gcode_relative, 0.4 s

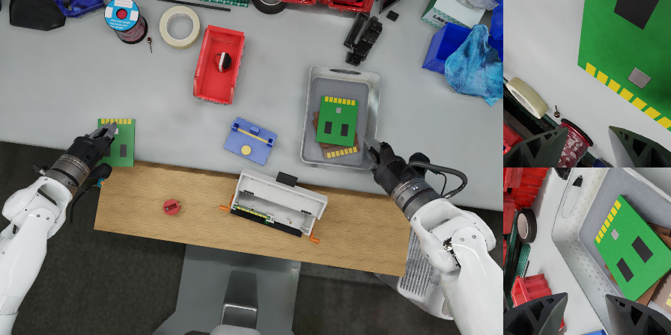R 560 -221 161, 62 45 -64, -51 -38 -77, 23. L 535 412 55, 81 -20 -55, -22 77 -60, 27. Camera 419 25 1004, 6 1 -100, 15 -99 0

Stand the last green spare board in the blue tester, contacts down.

T1 G91 G1 X0.0 Y-0.3 Z-0.2 A0.0 B0.0 C0.0 S23.8
T2 G91 G1 X-91.7 Y12.0 Z-10.5 A-31.1 B-8.9 C14.4 S25.6
